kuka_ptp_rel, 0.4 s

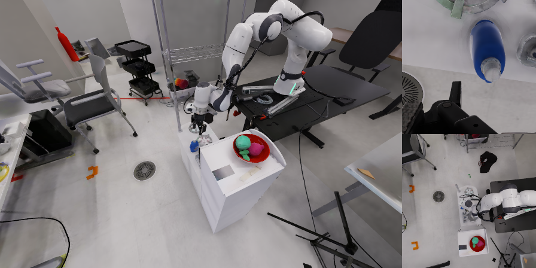R joints -5 64 3 -93 -2 166 -15, 667 -6 199, 14 4 -99, -23 97 0, 74. Camera 911 675 951, -25 -63 -73, -93 37 0

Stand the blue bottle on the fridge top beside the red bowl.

PTP_REL {A1 -0.03, A2 1.37, A3 0.01, A4 1.21, A5 0.00, A6 0.10, A7 -0.15}
GRIP(74.3)
